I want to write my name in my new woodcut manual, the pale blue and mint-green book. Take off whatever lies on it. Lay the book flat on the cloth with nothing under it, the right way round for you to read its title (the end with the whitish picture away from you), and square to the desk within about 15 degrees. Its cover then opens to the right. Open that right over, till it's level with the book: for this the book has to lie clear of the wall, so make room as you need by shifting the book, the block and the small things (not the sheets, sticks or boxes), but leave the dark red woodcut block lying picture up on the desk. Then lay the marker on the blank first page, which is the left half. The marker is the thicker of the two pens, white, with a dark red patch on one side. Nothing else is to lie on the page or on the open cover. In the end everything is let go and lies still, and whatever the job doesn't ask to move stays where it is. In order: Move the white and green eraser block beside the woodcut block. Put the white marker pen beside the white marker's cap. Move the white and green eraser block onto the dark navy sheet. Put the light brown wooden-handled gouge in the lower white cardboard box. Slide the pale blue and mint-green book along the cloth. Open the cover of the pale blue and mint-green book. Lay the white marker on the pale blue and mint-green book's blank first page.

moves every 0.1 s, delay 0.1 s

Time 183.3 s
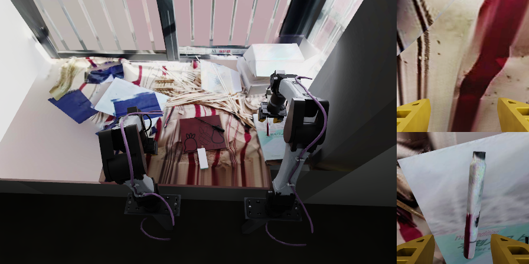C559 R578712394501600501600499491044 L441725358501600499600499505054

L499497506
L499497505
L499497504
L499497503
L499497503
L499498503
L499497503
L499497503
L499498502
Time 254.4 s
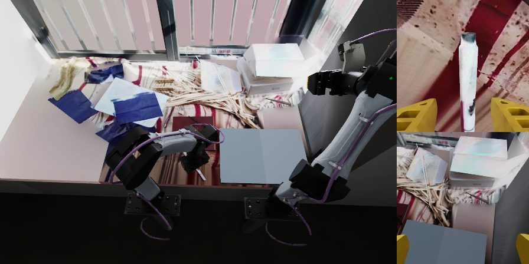C559 R593621373487561578599499516089 L494724341500600499584500555043

L501509500
L501510500
L502510500
L501509500
L501509500
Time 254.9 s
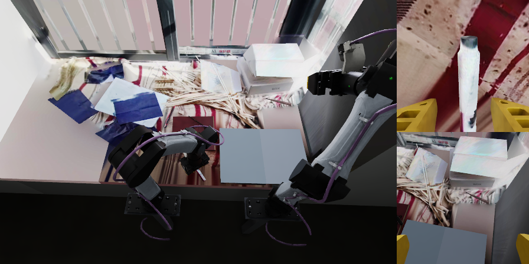C559 R593621373487561578599499516089 L494727341500600499584500555043

L500500500
L500500500
L500499500
L501498500
L501497500
L501497500
L501497500500500500494
L501497500500500500494
L501497500500500500489
L501497500500500500489
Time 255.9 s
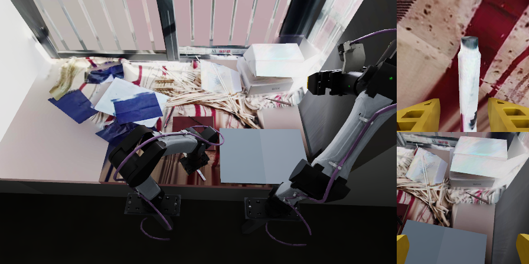C559 R593621373487561578599499516089 L494727341500600499584501555036

L501497500500500500489
L501497500500500500489
L501497500500500500489
L501498500500500500490
L501498501500500499492
